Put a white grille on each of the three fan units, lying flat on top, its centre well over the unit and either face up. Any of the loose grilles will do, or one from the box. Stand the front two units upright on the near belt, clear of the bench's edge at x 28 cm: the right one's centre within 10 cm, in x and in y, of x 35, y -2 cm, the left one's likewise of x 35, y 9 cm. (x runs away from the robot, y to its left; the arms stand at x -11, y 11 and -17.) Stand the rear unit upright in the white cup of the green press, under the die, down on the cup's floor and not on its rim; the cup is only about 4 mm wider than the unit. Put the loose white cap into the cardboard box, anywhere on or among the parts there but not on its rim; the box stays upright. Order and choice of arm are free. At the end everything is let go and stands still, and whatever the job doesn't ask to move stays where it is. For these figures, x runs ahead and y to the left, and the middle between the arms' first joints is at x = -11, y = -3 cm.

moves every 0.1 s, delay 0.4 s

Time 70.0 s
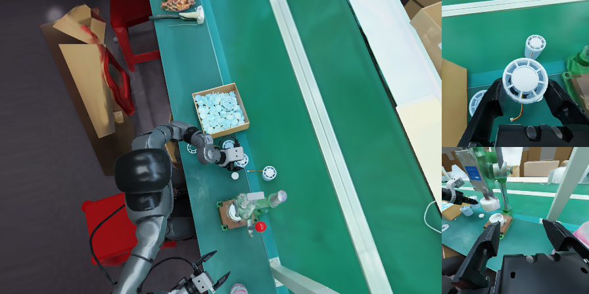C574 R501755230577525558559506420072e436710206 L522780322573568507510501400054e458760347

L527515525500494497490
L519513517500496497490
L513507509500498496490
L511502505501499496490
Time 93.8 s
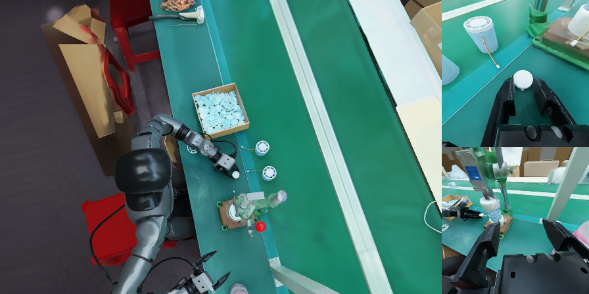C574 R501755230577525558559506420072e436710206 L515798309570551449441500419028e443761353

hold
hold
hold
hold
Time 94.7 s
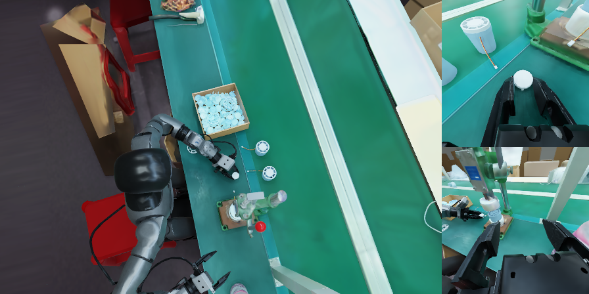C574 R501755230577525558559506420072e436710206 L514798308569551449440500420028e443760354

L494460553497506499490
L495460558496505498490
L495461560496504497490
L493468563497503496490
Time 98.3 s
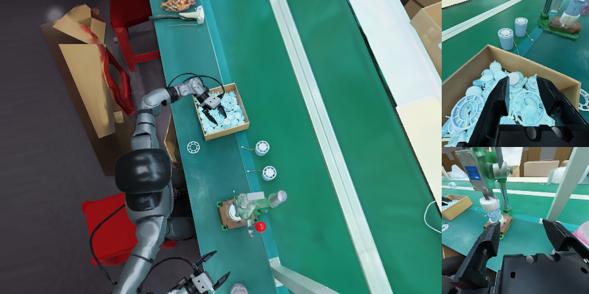C574 R501755230577525558559506420072e436710206 L498780363561550439430498428044e433741365

L463480468493501486505
L467496467497497490500
L470510467502494494500
L480531474507492501500e475510485
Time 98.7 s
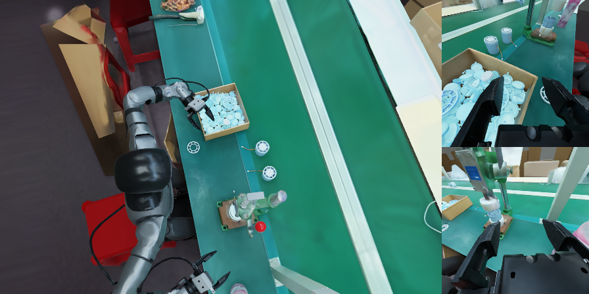C574 R501755230577525558559506420072e436710206 L483776355562541433428494431062e421734364

L487544481509490506500e482518486
L493546488507492508500
L492541491505495508500
L493526495502497506500
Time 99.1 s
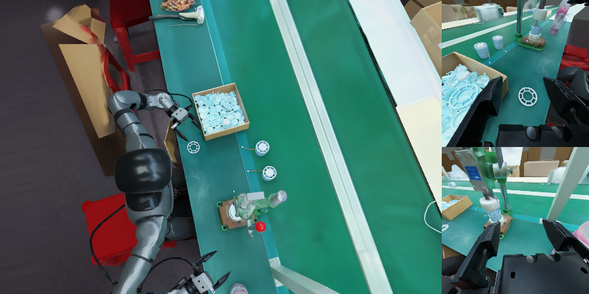C574 R501755230577525558559506420072e436710206 L471776344569533435432498427066e410731360

L493515496501498505500
L493508497500499504500
L494505496
L495504496
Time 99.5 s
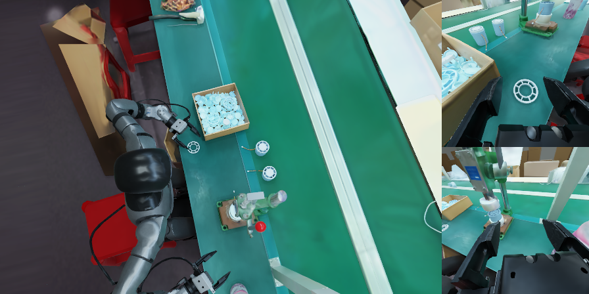C574 R501755230577525558559506420072e436710206 L471788341572541445439502421066e406737357

L495504496
L496503497
L498502498
hold
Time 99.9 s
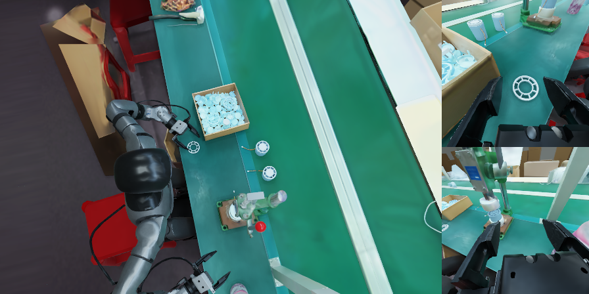C574 R501755230577525558559506420072e436710206 L470790341572544446440501420066e406738357

hold
hold
hold
L500506499
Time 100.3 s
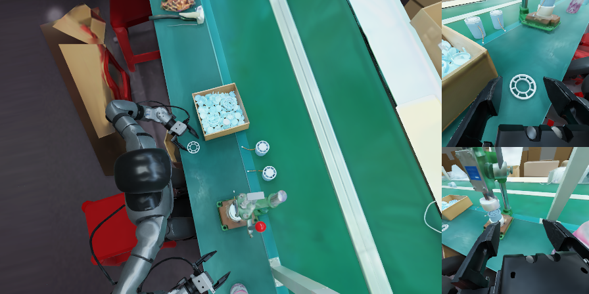C574 R501755230577525558559506420072e436710206 L469791340572544446440500420066e406738356

L500512498
L498518499
L496521499
L496518499
L496514498
L496509499
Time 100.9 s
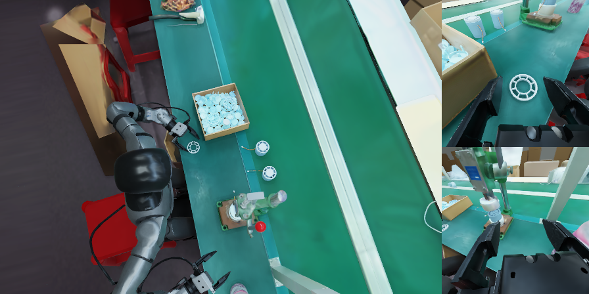C574 R501755230577525558559506420072e436710206 L470794340573543447441500420066e406740355

L497505499
L497504500
L496503500
L496503500500501502476
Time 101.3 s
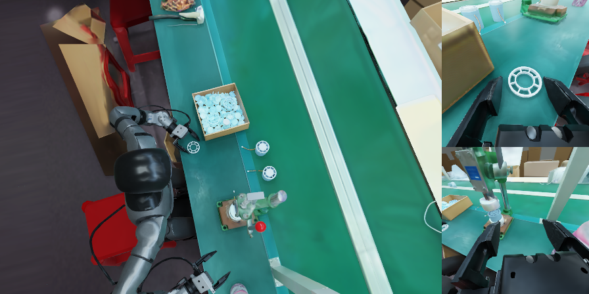C574 R501755230577525558559506420072e436710206 L470799340573543447441501419066e407746354

L496503500500501502476
L497503500500500502487
L498503501500500502492
L498503501500500502492
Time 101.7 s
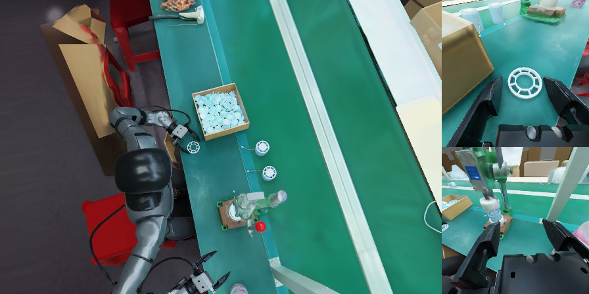C574 R501755230577525558559506420072e436710206 L470799340573542446440501420061e407746354

L498503501500500502492
L498503501
L498503501
L498502500
L499502500
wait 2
L501495497
L502489495
L510480482499501499490
L521472470498502495490
L533465457497503492490
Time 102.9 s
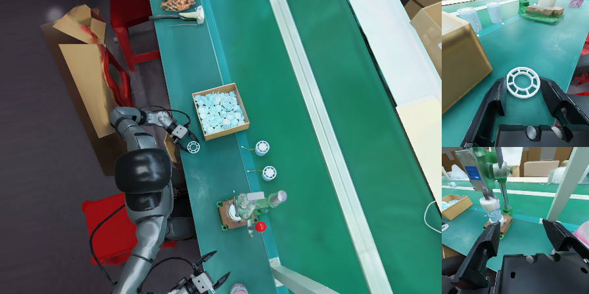C574 R501755230577525558559506420072e436710206 L470799339572543446440501420051e407746354

L537465450497504492490
L536468444496504492490
L534470442496504492490
L532471441495503493490
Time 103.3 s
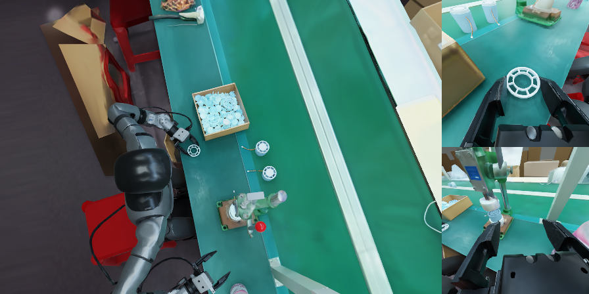C574 R501755230577525558559506420072e436710206 L472795333570546445439498421051e407742356

L529472441494503493490
L527474440494502494490
L526475441495502494490
L522477446496502495490
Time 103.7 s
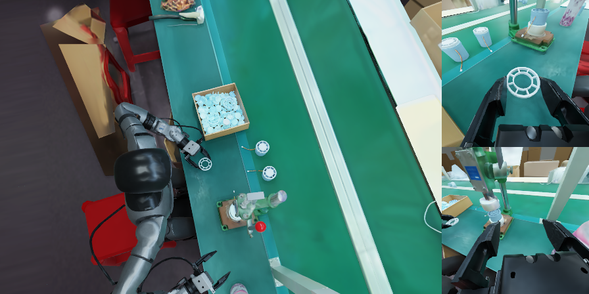C574 R501755230577525558559506420072e436710206 L485786316571539441436500423051e413747357

L518480452497502496490
L513483464497501496490
L510485473498501496490
L506487486498500496490
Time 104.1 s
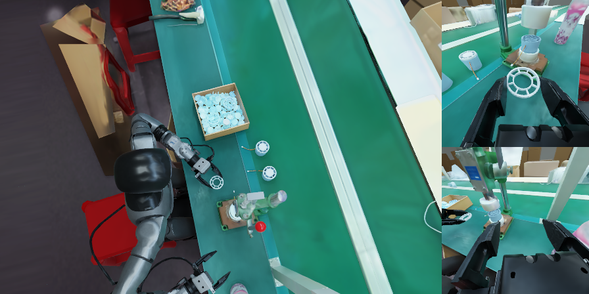C574 R501755230577525558559506420072e436710206 L496779296572531438435499424050e425760352

L504487492498500496490
L503487496497500495490
L503486496497501495490
L503484496496501494490
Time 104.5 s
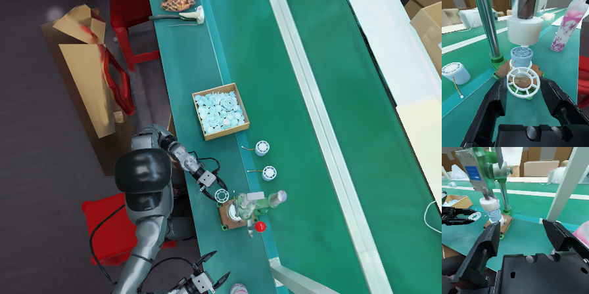C574 R501755230577525558559505420072e436710206 L501776284571531437434499425050e435768345

L503484495496501494490
L502486496497500495490
L501491498499500497490
L500495498
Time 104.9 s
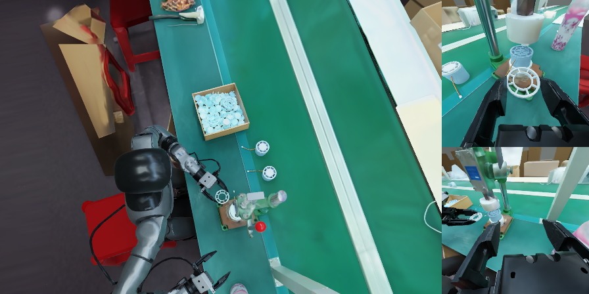C574 R501755230577525558559505420072e436710206 L501777284571532437434499425050e436768345

hold
hold
hold
hold
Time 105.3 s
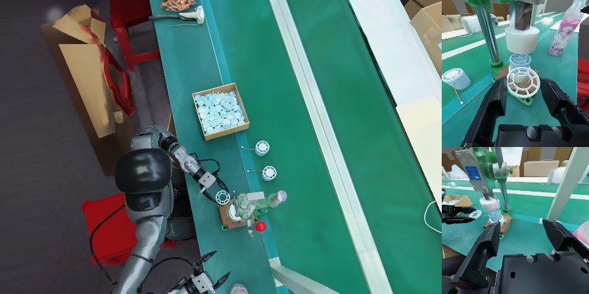C574 R501755230577525558559506420072e436710206 L501773283572527436434500425050e436768345

hold
hold
L504498497
L507496493
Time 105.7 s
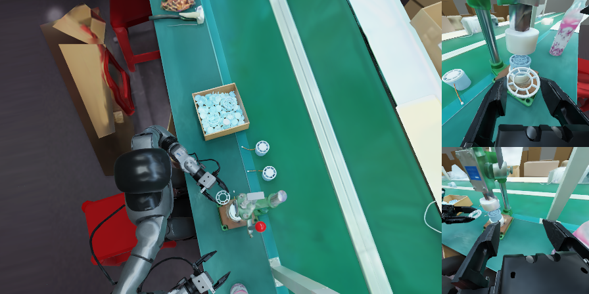C574 R501755230577525558559505420072e436710206 L501773283572527436434500425050e437768344

L512498488
L514503486
L517505483
L519505483
L519505484
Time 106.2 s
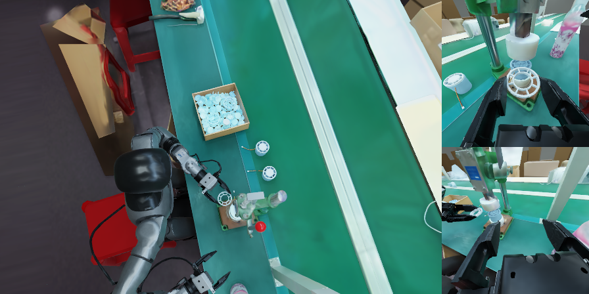C574 R501755230577525558559505420072e436710206 L504771281573525437434502425050e439769343

L517506486
L514506489
L512505491
L508503494
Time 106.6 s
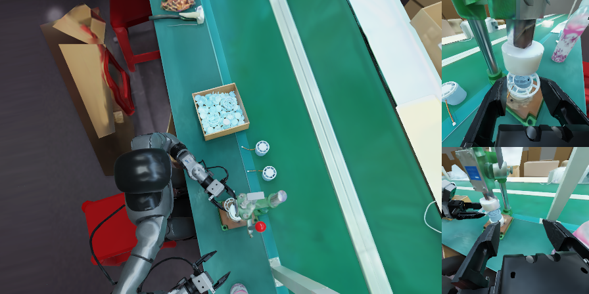C574 R501755230577525558559505420072e436710206 L510771275573525436434501425050e447770337

L505501496
L503499498499501500519
L502498499499501499519
L501498499499500499512
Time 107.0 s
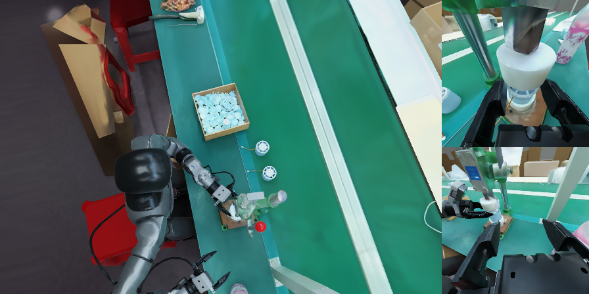C574 R501755230577525558559505420072e436710206 L515773271572528437434500425050e452770333

L501498499
hold
hold
hold
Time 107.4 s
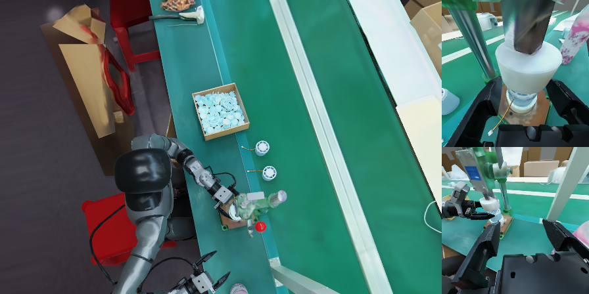C574 R501755230577525558559505420072e436710206 L516773271572528437434501425067e452770332

hold
hold
hold
L495499505
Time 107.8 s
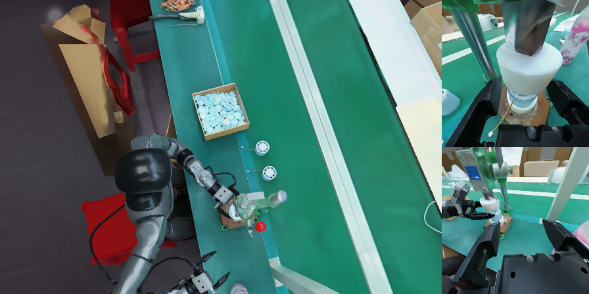C574 R501755230577525558559505420072e436710206 L516773271573527437434501425068e452770332

L489498509
L479493518
L473489525
L473482523
L477475517
L485478513
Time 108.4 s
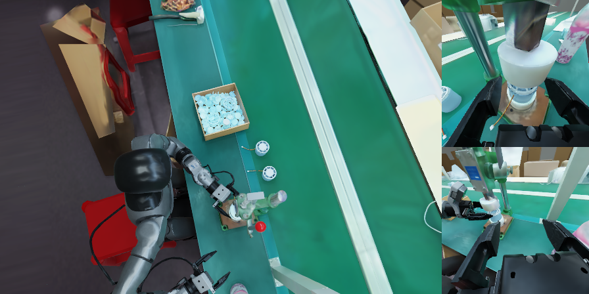C574 R501755230577525558559505420072e436710206 L513773273573527437434501425068e450770334

L489486511
L494494507
L497499504
L499502503
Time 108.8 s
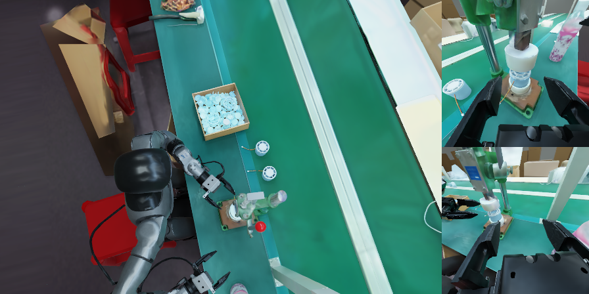C574 R501755230577525558559505420072e436710206 L505766280572526436434501425068e444770340

L499503502
L499503502
L499503502
L499502501
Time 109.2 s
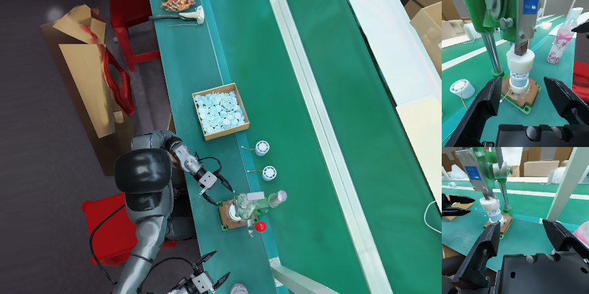C574 R501755230577525558559505420072e436710206 L503763281572525436433501425068e444769341

hold
hold
hold
hold
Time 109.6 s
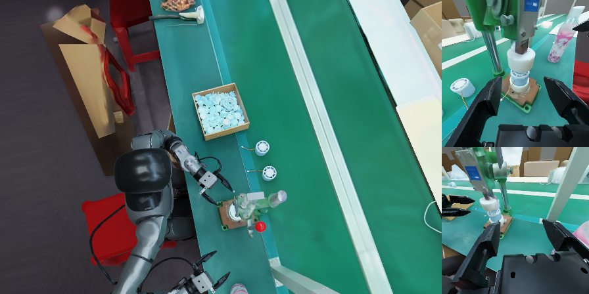C574 R501755230577525558559505420072e436710206 L503764282572526436434501425068e443769341

hold
hold
hold
hold
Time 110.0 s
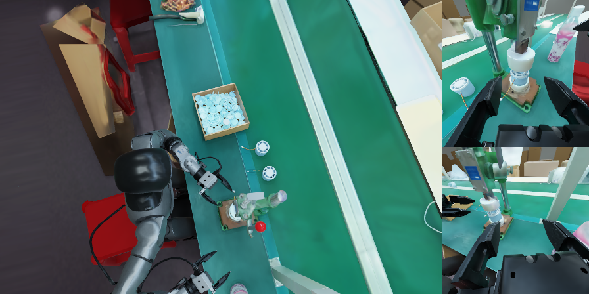C574 R501755230577525558559505420072e436710206 L503764282572526436434500425068e443769341

hold
hold
hold
hold
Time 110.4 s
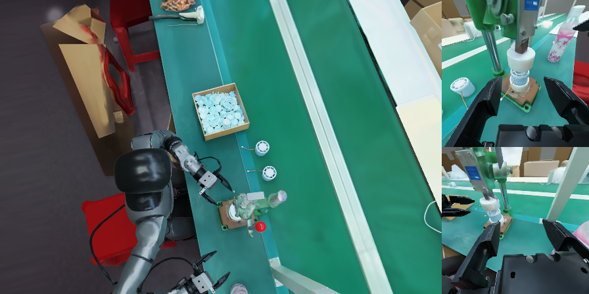C574 R501755230577525558559505420072e436710206 L503764282572526436434500425068e443769341

hold
hold
hold
hold
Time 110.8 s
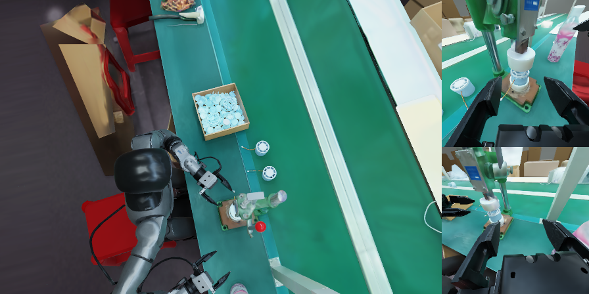C574 R501755230577525558559505420072e436710206 L503764282572526436434500425068e443769341

done
